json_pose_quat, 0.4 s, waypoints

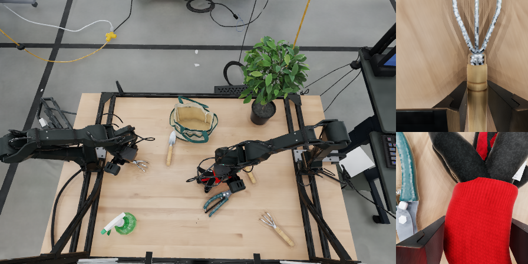R -42 -96 37, -13 36 -92, 94 35 0, 49. L 28 318 18, -9 -21 -97, -93 36 1, 16. Camera -291 4 1015, 42 1 -91, 1 -100 0
{"right": {"position": [-0.042, -0.096, 0.037], "rotation": [0.162, -0.558, -0.806, -0.114], "gripper": 0.049}, "left": {"position": [0.028, 0.318, 0.018], "rotation": [0.098, 0.563, -0.818, 0.063], "gripper": 0.016}}

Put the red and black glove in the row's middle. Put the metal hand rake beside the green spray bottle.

{"right": {"position": [-0.042, -0.095, 0.062], "rotation": [0.162, -0.558, -0.805, -0.115], "gripper": 0.007}, "left": {"position": [0.028, 0.318, 0.043], "rotation": [0.098, 0.564, -0.818, 0.062], "gripper": 0.000}}
